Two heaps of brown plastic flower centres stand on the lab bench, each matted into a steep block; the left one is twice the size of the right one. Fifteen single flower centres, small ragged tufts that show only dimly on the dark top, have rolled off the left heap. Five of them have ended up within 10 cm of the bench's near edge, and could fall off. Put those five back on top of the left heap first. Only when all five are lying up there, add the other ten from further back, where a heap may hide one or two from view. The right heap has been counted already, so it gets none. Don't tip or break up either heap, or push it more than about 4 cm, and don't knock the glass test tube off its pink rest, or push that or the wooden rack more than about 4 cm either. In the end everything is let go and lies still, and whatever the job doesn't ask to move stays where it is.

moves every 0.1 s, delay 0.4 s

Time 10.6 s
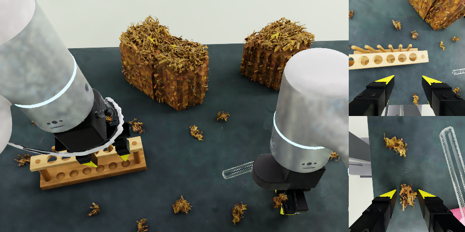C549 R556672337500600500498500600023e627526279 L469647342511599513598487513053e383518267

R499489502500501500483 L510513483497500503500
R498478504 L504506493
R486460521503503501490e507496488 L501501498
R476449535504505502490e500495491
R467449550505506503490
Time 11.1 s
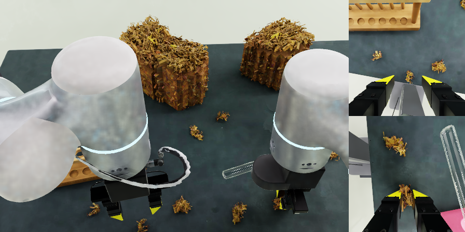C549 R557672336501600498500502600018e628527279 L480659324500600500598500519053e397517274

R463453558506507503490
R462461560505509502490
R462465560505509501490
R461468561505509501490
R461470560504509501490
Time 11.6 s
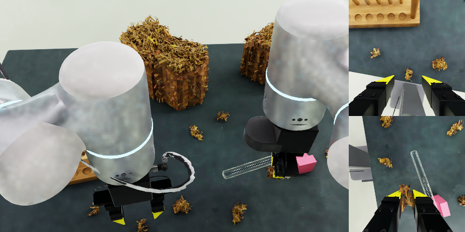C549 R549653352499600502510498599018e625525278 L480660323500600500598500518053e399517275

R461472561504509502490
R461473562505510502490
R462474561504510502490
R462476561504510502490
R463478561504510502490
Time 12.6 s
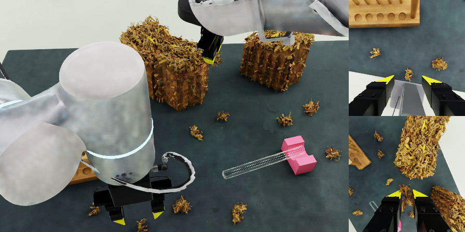C549 R517625409496599514545489589018e587534298 L481660323500600500598500518053e399516274

R498502501
hold
hold
hold
hold
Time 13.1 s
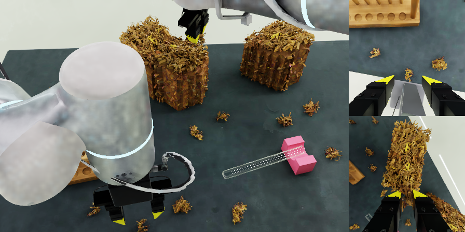C549 R512623418496599517549488586018e577540303 L481660323500600500598500518053e399517275

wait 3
R500508501 L501511499
R500517502 L502522497
R501522501 L500529495
R502524499 L499529495
R503518500 L498523496
R503514500 L498517497
R502507500500500500514 L498510499499500501460
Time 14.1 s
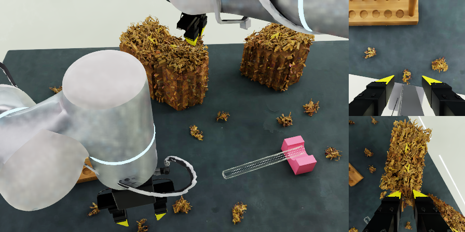C549 R511627418495598517549488586018e577541304 L482665323501600501598499519053e401518278

R502503500500500500514 L499505500500500500460
R502501500500500500511 L499502501500500500461
L499501501500500500480
R502491498500501500500 L499501501500500500488
R503483495500502500500 L499501501500500500488
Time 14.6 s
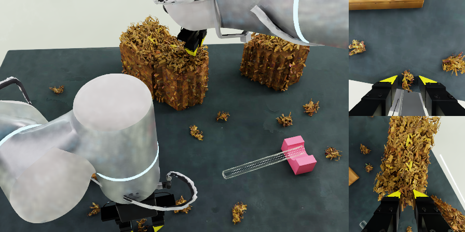C549 R511632418495599516549488586030e577542305 L482672322500600500598500519020e405520283

R505475478499511502500 L499490503500500500488
R508470460498518503500 L498480504
R513479444497521502521 L499462521
R515490436497524502521 L500449536503500498490
R517508432496524502511 L500445555505499497490
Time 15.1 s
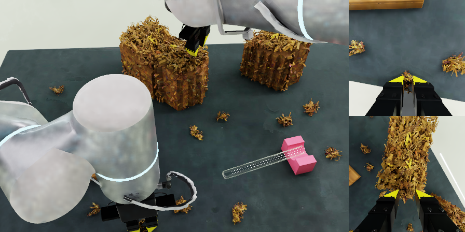C549 R512629415495599515557490582031e580539301 L481672322499600499598501518013e404520282

R518519432496522501500 L498448562505499497490
R519528434495522501500 L496455567505499497490
R518532435495522501500 L495460568504499497490
R519534436496523500500 L493466569503498498490
R519534436496523499500 L493469571504498498490
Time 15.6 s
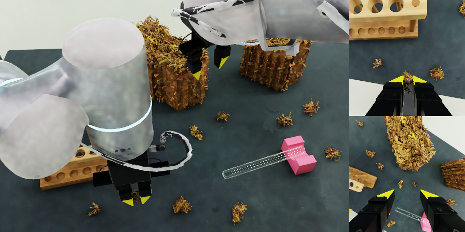C549 R518628386496599511588498548051e590524287 L479653337500600499598500517013e398517276

R518535435495523499500 L493473571504499498490
R517535436496523499500 L492475571503499498490
R517535439496523499500 L491477571503499498490
R518535440496522499500 L491477572504499498490
R515527454497516498500 L492480572503498498490
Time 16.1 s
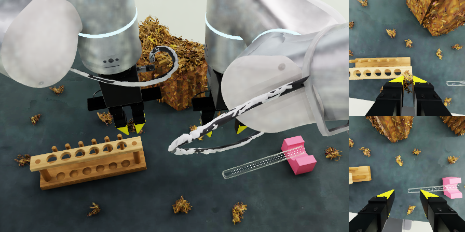C549 R525645356498600505600502503051e595517276 L476636368503600504598496517012e399520280

R512520465497510498500 L492482572503498498490
R505509484499505499500 L492487573504499499490
R503504494 L492492573504499499490
L493498572503499498490
L493503569503499498490
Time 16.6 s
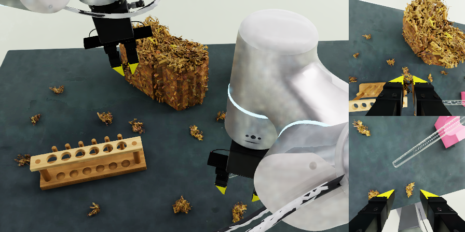C549 R530659332499600500595501468051e594513269 L472625401507599508598492517012e405528292

L494507554
L497508539
L500506521
L501504509
L501502502
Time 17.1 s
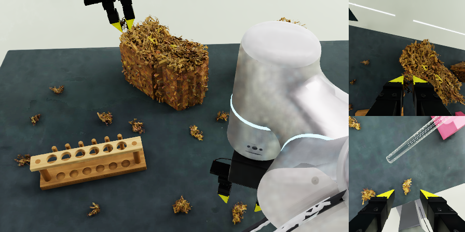C549 R531660331500600500594500467051e593513268 L469621432509599513598489517012e413541307

hold
hold
hold
hold
hold
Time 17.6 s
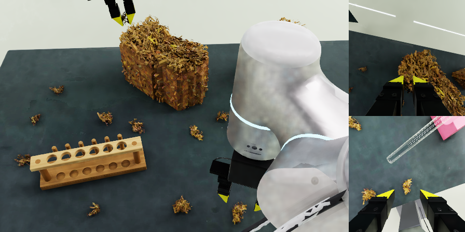C549 R531660331500600500594500467051e592513268 L469623437509599514598489518012e417548312

R500511500 L500509500
R499522501 L501517500
R502529499 L500523499
R503529497 L500523499
R503522497 L500518499
R503516497 L500514498
R501509499500499499460 L500508499500500500519
R500504499500499500460 L499504499500500500519
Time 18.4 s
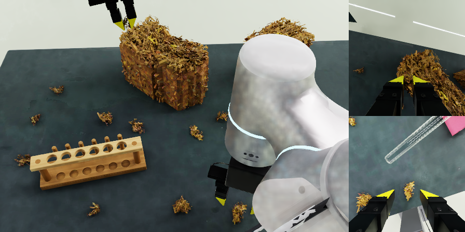C549 R530668332499600501594502467051e587515272 L469629438509599514598488517012e416549313

R500502499499500500463 L499501500500500500515
R500501499499500500482
R500501499500500500484e496500499 L498491497
R500501499500500500484e495500499 L498483493501501500500
R500491501500499500484 L495473475502504500500
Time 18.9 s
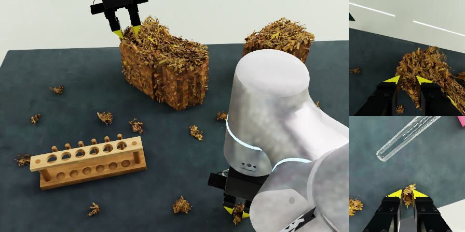C549 R531672331500600501594500467017e583516275 L470632437510599514598488517030e416549313

R500481503 L493467458502507500500
R495463519501497501490 L491471439502509501522
R490450534502495502490 L489475429503511501522
R484446551504494503490 L489488421502512501512
R483448558505493503490 L488496421502511501500
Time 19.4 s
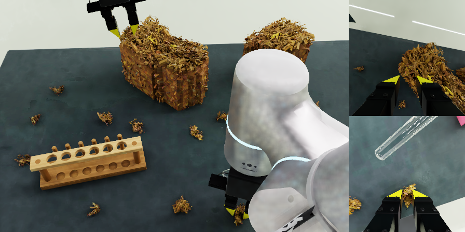C549 R532670330501600499595499467017e585516274 L468627429509599514599489512030e410542306

R483454561504493503490 L489507422502511501500
R485459562503493503490 L491513423502512500500
R485462564504492502490 L492517422501512501500
R485465564504492501490 L491518422501510501500
R484466564503492501490 L492521425502511501500
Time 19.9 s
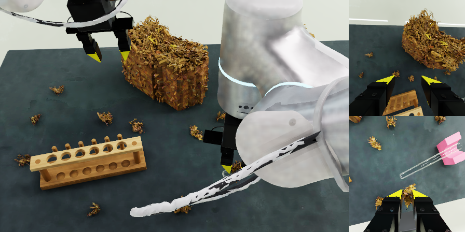C549 R528649350501600502598500481017e592515273 L464624396510598518599492492051e393525284

R484466565503493501490 L491525427502512501500
R484469566503493502490 L490534430501511501500
R484471566503492502490 L489541434501511501500
R484479568503493501490 L488548440501511502500
R482486570503493501490 L487552444500510502500
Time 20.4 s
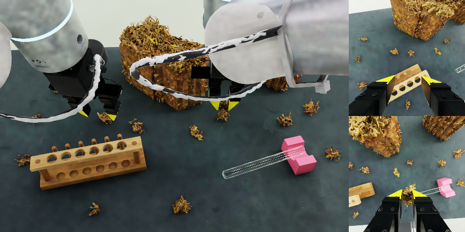C549 R523632380500600506600500497017e588522283 L460635361511597520595496470051e378520267

R482496568503492501490 L489543457499507502500
R482503565503493500490 L491534469498505501500
R486507550502495500490 L496518485
R488508536502497501490 L497509492
R492506518 L499502498
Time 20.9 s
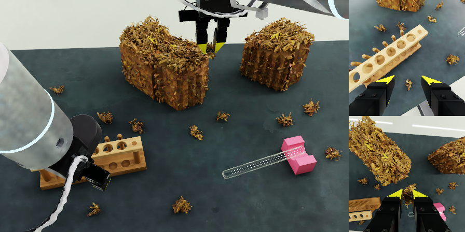C549 R517621411498599510599501513017e576535298 L455655336512597522588500453051e372521261

R496502507
R498499502
R499498501
hold
hold
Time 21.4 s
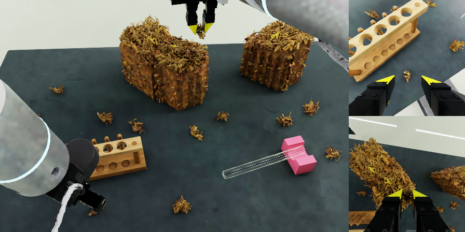C549 R513624426498599512598500518017e567551308 L454660332512597521587500451051e372522263

hold
R499509500 L499511501
R499518500 L499522503
R501524498 L498528502
R503525498 L499528502
R503519499 L499522502
R503514499 L499517501
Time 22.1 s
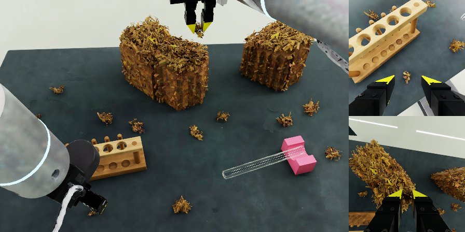C549 R512625426497599513598501519016e567551309 L455663333513597522587500451051e373523265

R502507500500500499515 L499509501500500501460
R502503500500500499515 L500504501500500501460
R501501500500500500512 L500501501500499500462
L500501501500499500481
R501492498 L500501501500500500491
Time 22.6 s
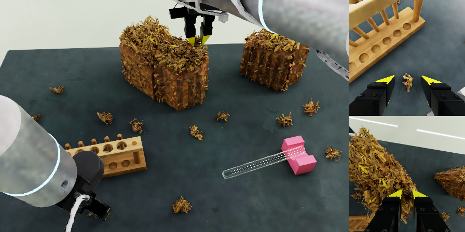C549 R513633426497599512598501519018e567552309 L454671333512597521587500451038e377525274

R501483495500498500500 L500501500500500500491
R497472477500491499500 L499489499500500500491
R493464459500485498500 L498478499
R488473440499479498524 L503456511501499499491
R487484430499476498524 L508440522503498499491
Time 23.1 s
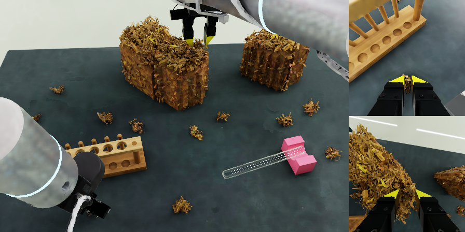C549 R514632425498599511598500520030e569549307 L454672334512597522587500451010e377524273

R490506424497476498513 L514433539505497498491
R491519424497476498500 L517434551506497497491
R493529427497477497500 L516443561506497498491
R493534428497477497500 L515451565505498499491
R492535430497476498500 L514462569504498499491
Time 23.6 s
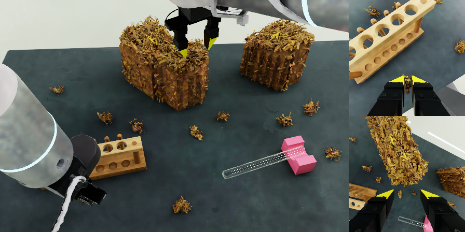C549 R509624400498600509585497553054e577534296 L455655338510598519588500453010e374522265

R493536430497476498500 L513470572504498499491
R493536431497477498500 L510478572503497499491
R493537431497476497500 L509482572502497499491
R494537433497477498500 L509484572502497499491
R494537434497478498500e503501501 L510484573502497499491
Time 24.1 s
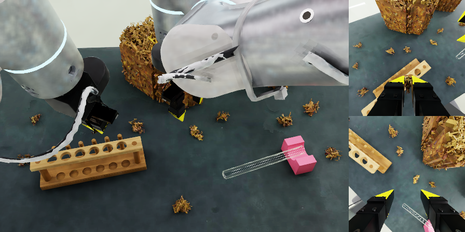C549 R505641368498600505556497583054e586525288 L461633368512596526590501457010e378521269

R497530449497483498500 L510486573502497500491
R498523462497488499500 L510487574502497500491
R500512482499494500500 L512491575503498499491
R501505492 L512495576503497499491
R500501498 L511503572502497499491
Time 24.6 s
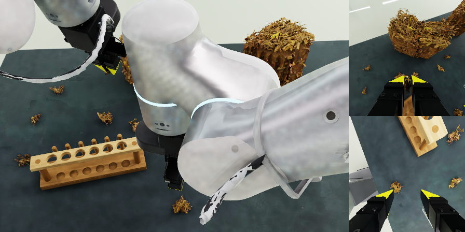C549 R501657339500600501521499598054e588524287 L465624402512595529592501461010e390527286

L512507570502497499491
L510509554501497499491
L508509539
L506507520
L504503508
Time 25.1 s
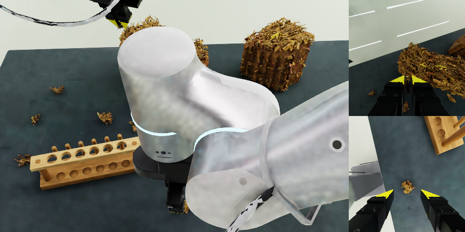C549 R501660334500600500516500599054e588525287 L469620436512594533594501465010e403539303

L502501502
L501498501
L500498501
hold
hold
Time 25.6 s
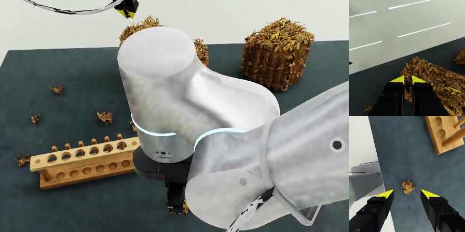C549 R501660334500600500516500599054e588525288 L471623445511594533594501467010e411548312

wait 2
R501510501 L501508500
R502521501 L501517501
R505528500 L501523500
R507529499 L501525498
R505522500 L501520498
R504517499 L500515498
R503510500499501499460 L500509499500500500522
R503506500499501499460 L500505499500500500522
